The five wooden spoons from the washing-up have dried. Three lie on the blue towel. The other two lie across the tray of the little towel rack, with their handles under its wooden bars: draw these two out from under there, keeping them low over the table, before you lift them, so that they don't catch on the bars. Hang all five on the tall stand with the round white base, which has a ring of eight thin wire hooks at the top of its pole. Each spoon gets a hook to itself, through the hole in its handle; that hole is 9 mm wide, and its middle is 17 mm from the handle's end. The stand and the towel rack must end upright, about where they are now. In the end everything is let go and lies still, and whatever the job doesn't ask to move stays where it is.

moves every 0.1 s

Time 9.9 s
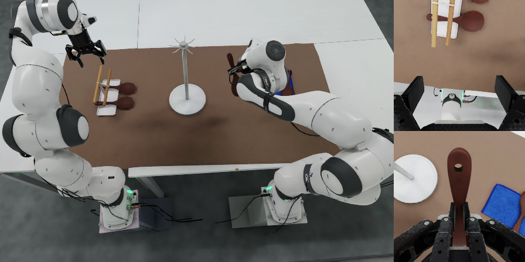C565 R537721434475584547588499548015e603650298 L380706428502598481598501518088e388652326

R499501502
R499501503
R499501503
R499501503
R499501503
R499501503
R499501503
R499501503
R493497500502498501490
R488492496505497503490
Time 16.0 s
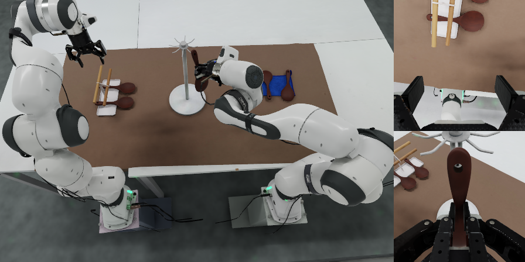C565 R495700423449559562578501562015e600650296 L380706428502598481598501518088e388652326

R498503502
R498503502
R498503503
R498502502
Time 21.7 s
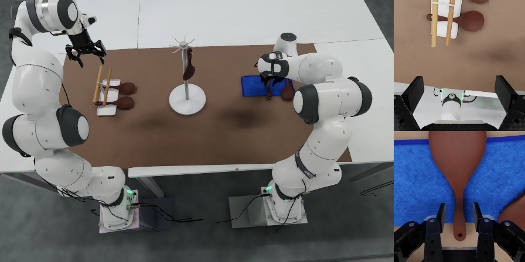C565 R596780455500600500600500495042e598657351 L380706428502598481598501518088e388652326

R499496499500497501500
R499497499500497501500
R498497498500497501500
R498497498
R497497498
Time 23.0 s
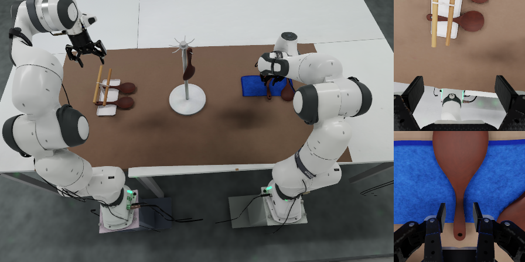C565 R595779456499600500600501498042e598657350 L380706428502598481598501518088e388652326

R500500497
R500500497
R500501498
R500501498
hold
R500505499
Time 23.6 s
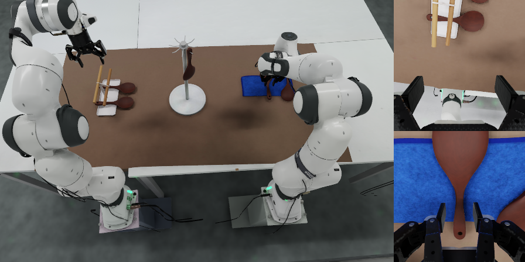C565 R595779455499600500600501498042e598657350 L380706428502598481598501518088e388652326

R500510499
R500513500
R500515502
R500516505
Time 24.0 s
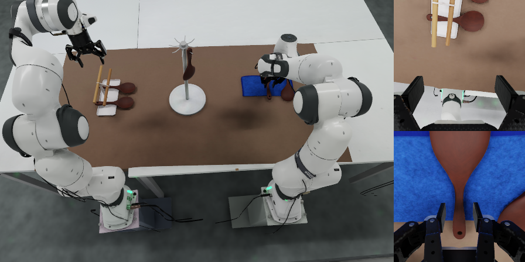C565 R595781453499600499600501498042e598657350 L380706428502598481598501518088e388652326

R500516506
R500516508
R500515509
R500512509
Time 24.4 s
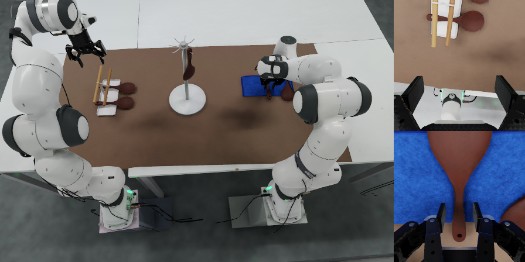C565 R595783453499600499600501498042e598657351 L380706428502598481598501518088e388652326

R500510509
R500509509
R500508509
R500508509
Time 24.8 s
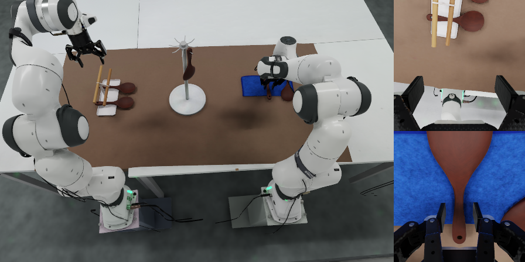C565 R595784453499600499600501498042e598658351 L380706428502598481598501518088e388652326

R500508508
R500506506
R500503505
R500499504
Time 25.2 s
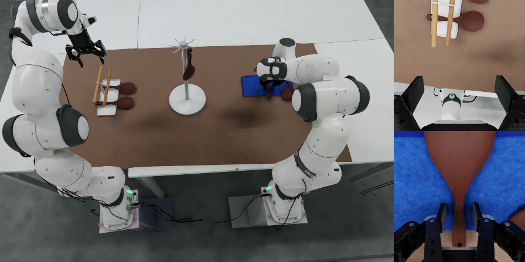C565 R595787454499600500600501498042e598658353 L380706428502598481598501518088e388652326

R499497504
R499497503
R500498501
hold
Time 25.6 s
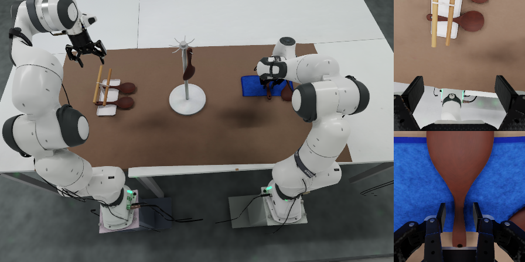C565 R595786456499600501600501498042e598659353 L380706428502598481598501518088e388652326

hold
R500500498
hold
hold
hold
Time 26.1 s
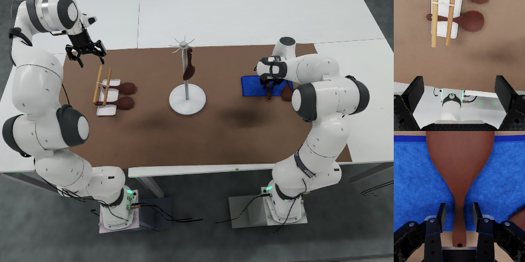C565 R595786455499600500600501498042e598659353 L380706428502598481598501518088e388652326

hold
R500501500500500500460
R500502500500500500460
R500501500500500500460
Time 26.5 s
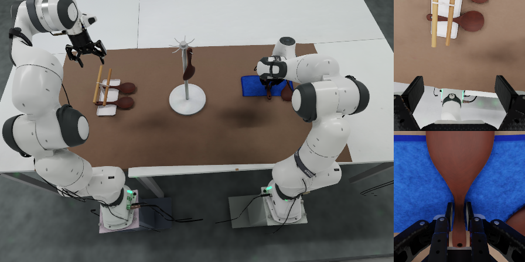C565 R595786455499600500600501498019e598659353 L380706428502598481598501518088e388652326

R500500500500500500477
R500495500500500500486
R499490500500500500486
R498478500500500500486
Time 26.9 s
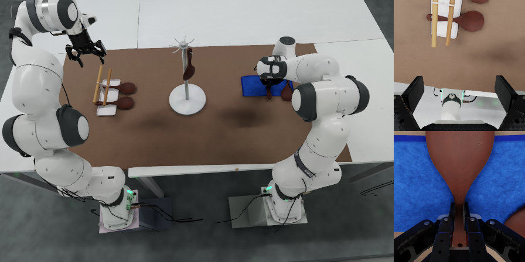C565 R595785455499600499600501498015e598658353 L380706428502598481598501518088e388652326

R498468499
R494455497
R490445493
R482436490501504500490
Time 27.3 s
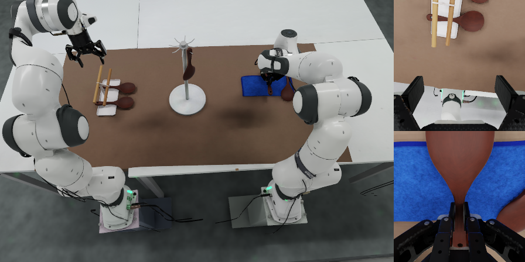C565 R594775456499600499600501498015e598657350 L380706428502598481598501518088e388652326

R477432487501509500490
R470429485499519500490
R466429484498527500490
R462432484495533501490
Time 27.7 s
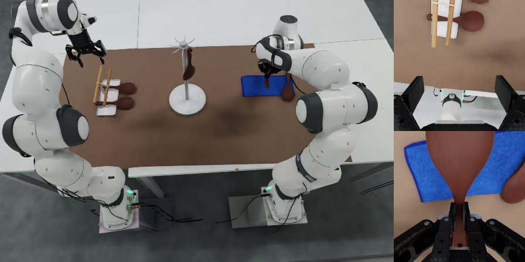C565 R585755453498600496598501482015e597653341 L380706428502598481598501518088e388652326

R459435485493537501490
R458440486490538503490
R457444488488538505490
R461452490488535507490
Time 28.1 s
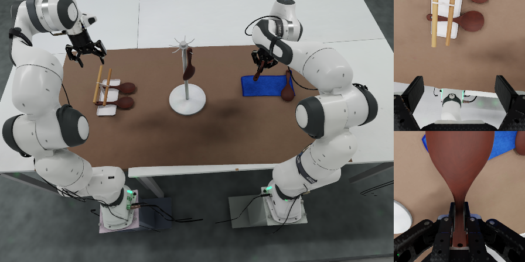C565 R571737447490599487586502448015e596652339 L380706428502598481598501518088e388652326

R466460493488531507490
R474471497490525506490
R479480499491521505490
R486488501493516504490
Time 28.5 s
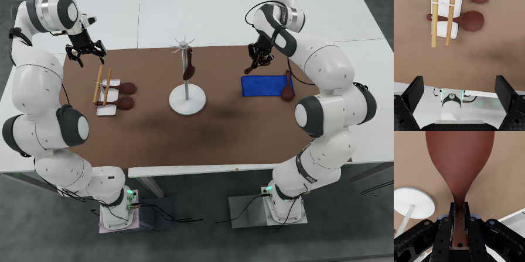C565 R562727444478596481572502430015e596653340 L380706428502598481598501518088e388652326

R491493502495512502490
R497496502497509501490
R501498502498507499490
R503499502499506499490
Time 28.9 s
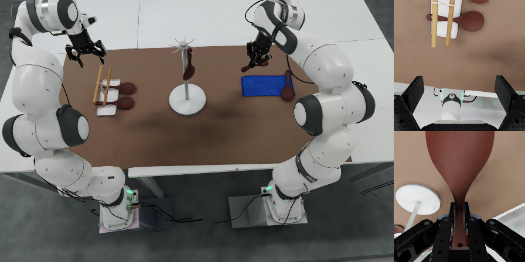C565 R560726444475595479568502427015e595653341 L380706428502598481598501518088e388652326

R504499502499505498490
R504499502499505498490
R504499502499505498490
R504500502499504499490
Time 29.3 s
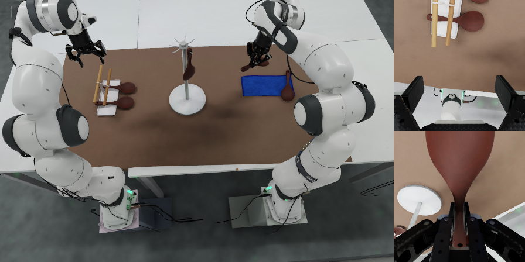C565 R560725444475595479566501425015e596653341 L380706428502598481598501518088e388652326

R504500501
R503501501
hold
hold
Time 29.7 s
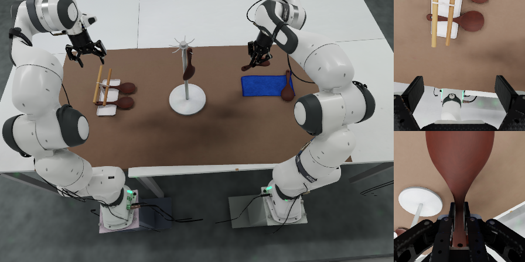C565 R561725445475594479564500423015e596653341 L380706428502598481598501518088e388652326

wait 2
R495495498499502501490
R490491497497506503490
R479483494494512508490
R469477493492517513490
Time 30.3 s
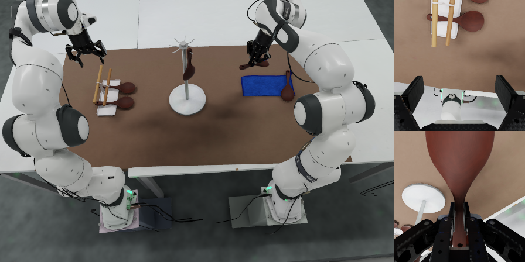C565 R557723444470593477559499419015e596653341 L380706428502598481598501518088e388652326

R462472492490522518490
R458468492489526521490
R457467490490527524490
R457467487491528526490
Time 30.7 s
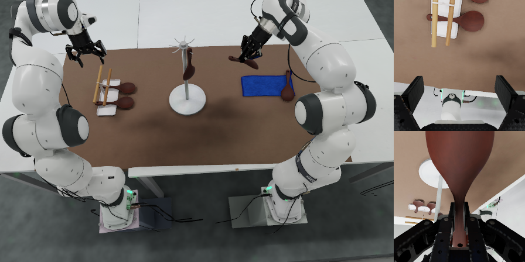C565 R543713443445580477537499407015e596653340 L380706428502598481598501518088e388652326

R458471484493528527490
R459475483494529528490
R458479481496528529490
R458482480497528529490
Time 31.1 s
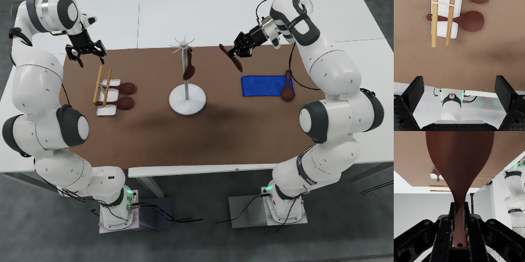C565 R529703442418557489512498401015e597651332 L380706428502598481598501518088e388652326

R457487480499525524490
R456490480500522519490
R459495482501515511490
R462497484502509505490
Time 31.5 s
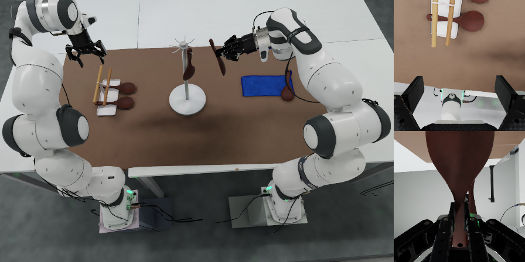C565 R514698439408539503495496400015e597649322 L380706428502598481598501518088e388652326

R470500488502505501490
R476502493501504500490
R485503496501504500490
R491503498500504500490
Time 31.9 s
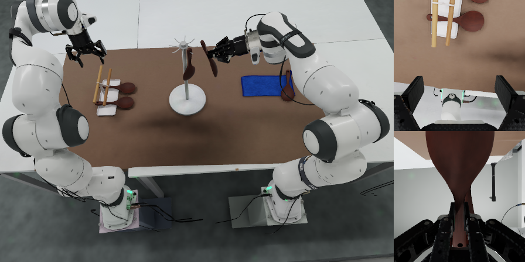C565 R506698437408538505494497400015e596649321 L380706428502598481598501518088e388652326

R496504498500504500490
R499504499500503500490
R500504499501503499490
R500505499501503499490
R500505499501503499490
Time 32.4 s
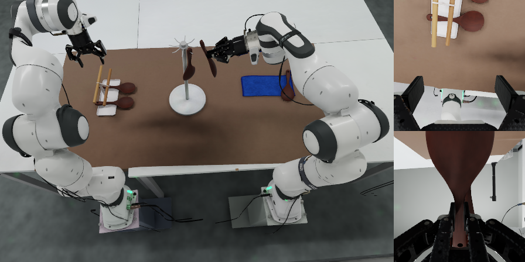C565 R506697437408538505493497400015e596649320 L380706428502598481598501518088e388652326

R500505499501503499490
R500504498
R500503496
R501502496
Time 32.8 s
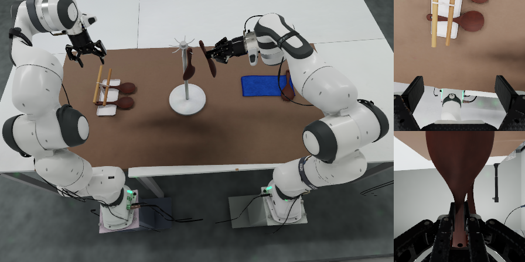C565 R505699438408538507491497400015e596649320 L380706428502598481598501518088e388652326

R502500495
R502498496
R502498497
R501498498
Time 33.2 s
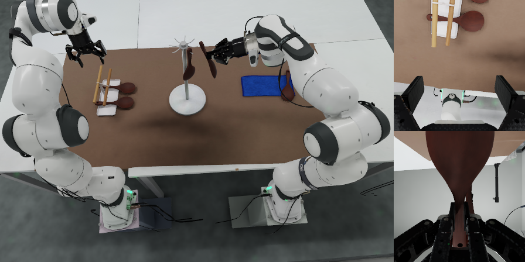C565 R505699436408538507491497400015e596649319 L380706428502598481598501518088e388652326

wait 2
R500501502
R500501502
R500501502
R500501502
R500501502
R500501502
R500501502
R497501503
R495502503
R493503503
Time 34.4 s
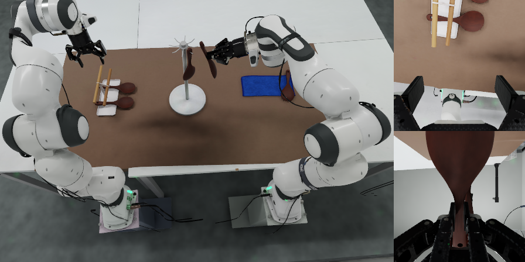C565 R506698436408538508491498400015e596649318 L380706428502598481598501518088e388652326

R491503503
R492503503
R493502503
R495501503
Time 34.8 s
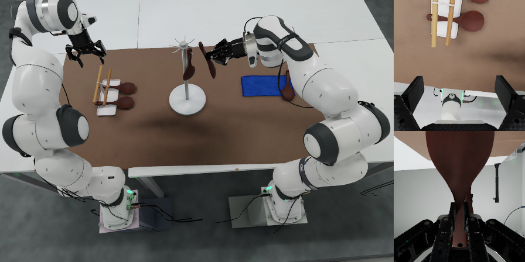C565 R505699436408538508491498400015e596649319 L380706428502598481598501518088e388652326

R495501503
R496500503
R496499503
R498498503
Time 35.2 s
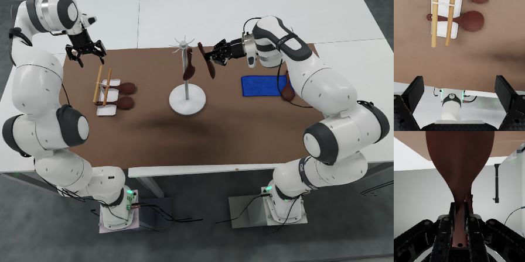C565 R504700436408538508491498400015e596649319 L380706428502598481598501518088e388652326

R499498503
R500499502
hold
hold
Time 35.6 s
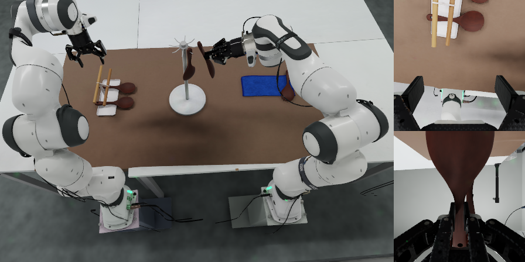C565 R503699437408538508491498400015e596649320 L380706428502598481598501518088e388652326

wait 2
R500500499
R499500500
R498500500
R497501500
R497502500
R496503500
R496503501
R496504501
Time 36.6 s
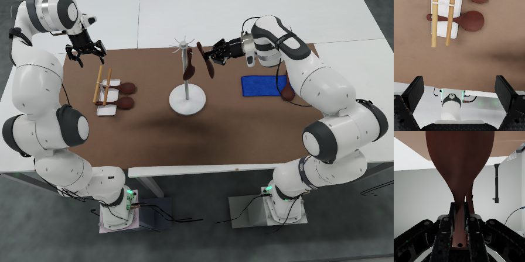C565 R503700437408539507491498400015e595649320 L380706428502598481598501518088e388652326

R497503501
R497502501
R498501501
hold
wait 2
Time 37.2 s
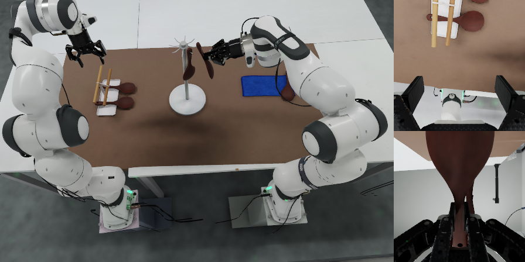C565 R502700437408539507491497400015e595649321 L380706428502598481598501518088e388652326

R498500501
R497500500
R496501501
R495501501
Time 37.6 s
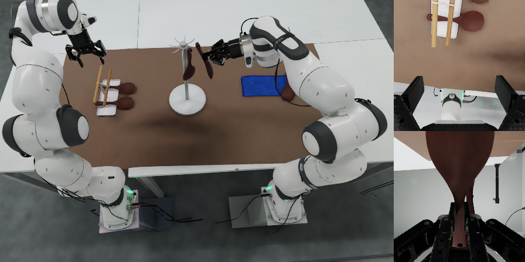C565 R501701437408538507491498400015e595649321 L380706428502598481598501518088e388652326

R495502501
R494502501
R494502501
R494502501
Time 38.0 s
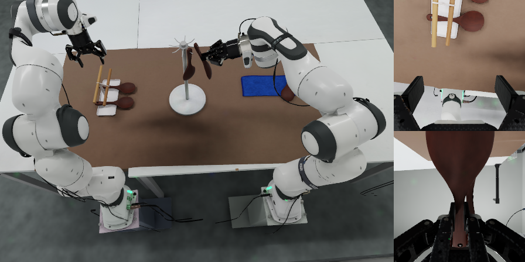C565 R499701437408538507491498400015e595649322 L380706428502598481598501518088e388652326

R494501502
R495501502
R497501501
R498500501
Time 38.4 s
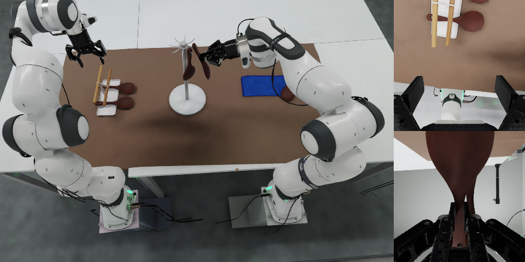C565 R498702437408538507491498400015e594649322 L380706428502598481598501518088e388652326

hold
hold
hold
R501500500500500500528
R502500500500500500528
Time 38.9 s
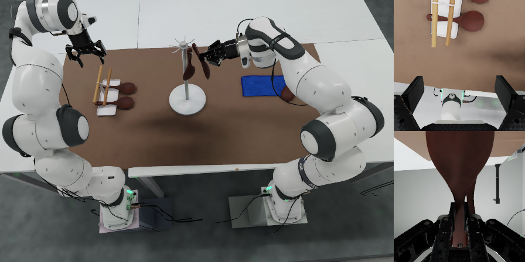C565 R498702437408538507491498400020e594649323 L380706428502598481598501518088e388652326

R507499500500499501528
R512499499500498501516
R524499499
R535500498500497501500
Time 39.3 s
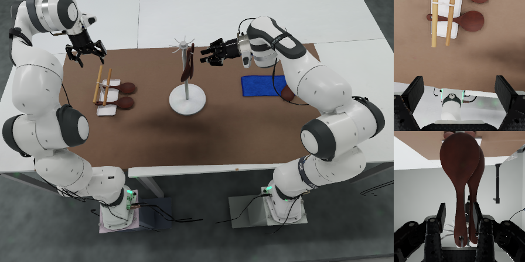C565 R500701438408538508491498400042e595649323 L380706428502598481598501518088e388652326

R552503497500496499500
R564506495500495496500
R576514494499490488500
R583518493499486482500
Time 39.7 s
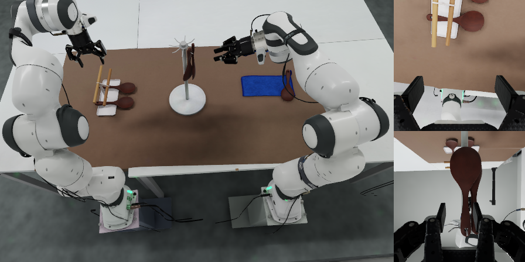C565 R517703440409542503496500400042e597649324 L380706428502598481598501518088e388652326

R585520496500481475500
R584523502500478471500
R582529508502475468500
R581534512502474467500
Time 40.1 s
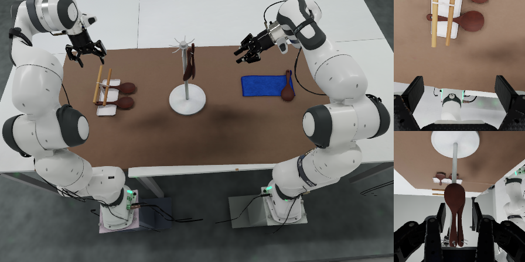C565 R541709441425565489517503401042e599650330 L380706428502598481598501518088e388652326

R581539515504473468500
R582540516505472468500
R583540516508471470500
R584539515509471471500
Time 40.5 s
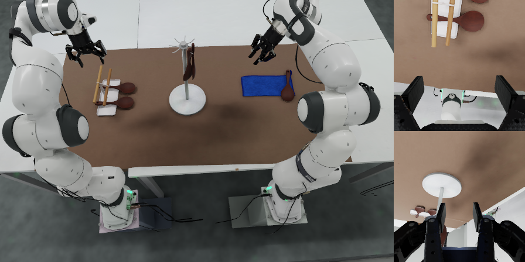C565 R562721448453586480545504411042e598653342 L380706428502598481598501518088e388652326

R584538513511470473500
R584538512512469475500
R582540513514468478500
R581543512514468480500
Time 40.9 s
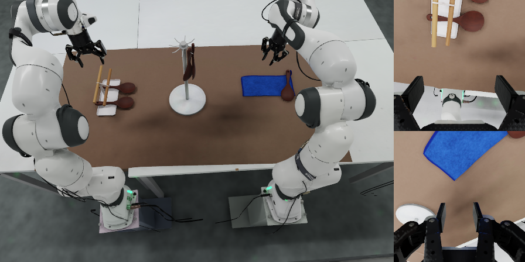C565 R583733456480597485572504431042e599655347 L380706428502598481598501518088e388652326

R579547508514466483500
R578551505513465486500
R575554503511465489500
R573555501509466491500
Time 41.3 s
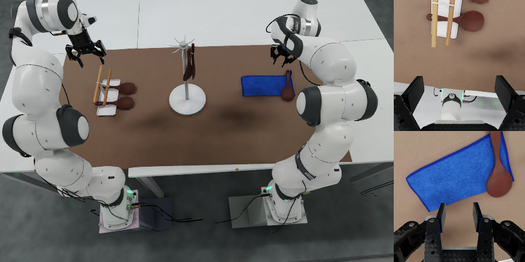C565 R602747463494600497593504462042e600656348 L380706428502598481598501518088e388652326

R569559500505473493500
R566563501502479494500
R555562500500488495500
R545560500498494496500
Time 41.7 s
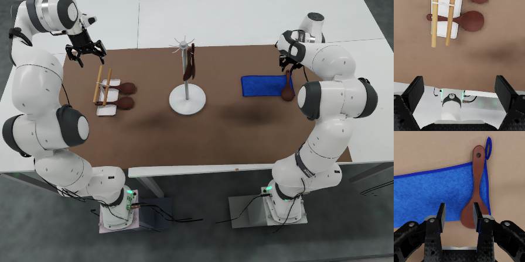C565 R618765466497600502598503483042e603659353 L380706428502598481598501518088e388652326

R532550497498498497500
R524541495498499497500
R518527494
R515518492
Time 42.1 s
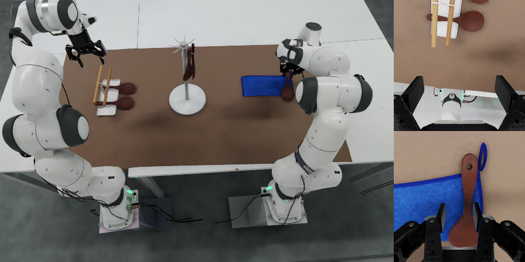C565 R623778468499600501599502485042e604663360 L380706428502598481598501518088e388652326

R513508491
R513503490
R512500490
R512500489
R512500489
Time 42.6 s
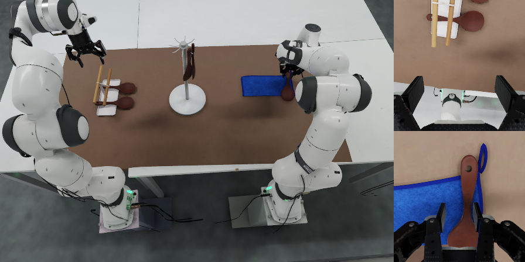C565 R623779468499600501599501485042e604663361 L380706428502598481598501518088e388652326

R512500489
R510500490
R507500491
R503499493
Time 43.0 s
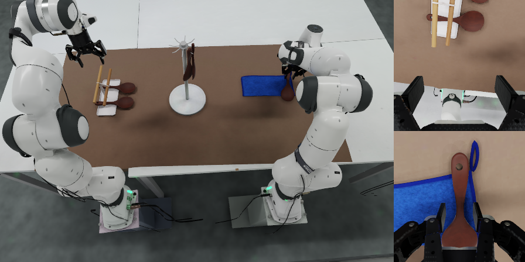C565 R626780467499600500599501484042e605663361 L380706428502598481598501518088e388652326

R500498494
R499497496
R498496497
R498497498
